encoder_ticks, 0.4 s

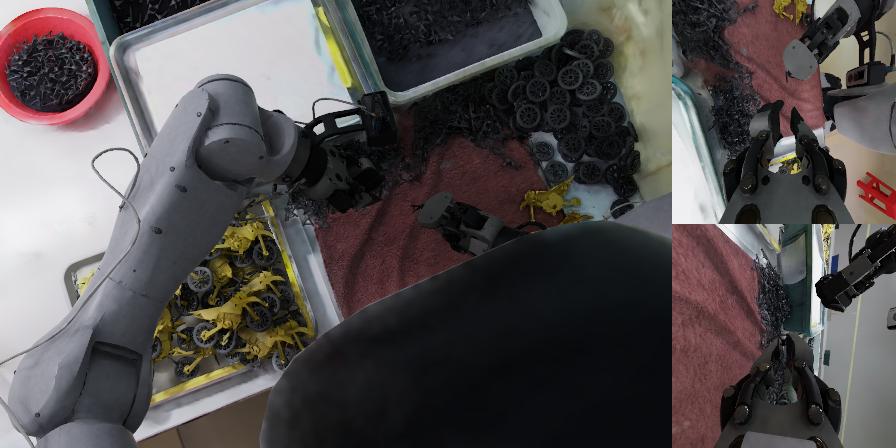R joints 2 -32 -71 -126 -121 47 42, 281 -148 103, 73 57 -37, 44 2 90, 8. L joints 32 -77 -29 -77 7 -42 -78, 326 -76 151, -40 -58 -71, -91 15 39, 9. Camera 194 29 944, 14 -6 -99, -37 -93 0
2066,1682,1237,618,669,2584,2523,8,2408,1177,1716,1175,2124,1565,1163,9

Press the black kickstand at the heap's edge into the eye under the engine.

1896,1681,1369,658,509,2582,2668,4,2380,1145,1775,1223,2127,1553,1210,8
